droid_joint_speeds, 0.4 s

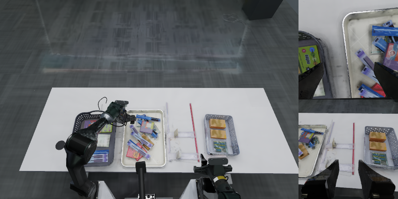R joints -2 1 -26 5 65 -5, 108 -283 213, 81 3 -59, 2 -100 -3, 38. L joints -24 107 -74 1 50 -21, 360 141 95, 16 -3 -99, -10 -99 1, 96. Camera -84 -18 1031, 54 0 -84, -1 -100 -1

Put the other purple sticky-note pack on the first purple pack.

[0.00, 0.00, 0.00, 0.00, 0.00, 0.00, 0.61, -0.32, 0.28, -0.38, 0.04, 0.13, -0.24, 0.00]
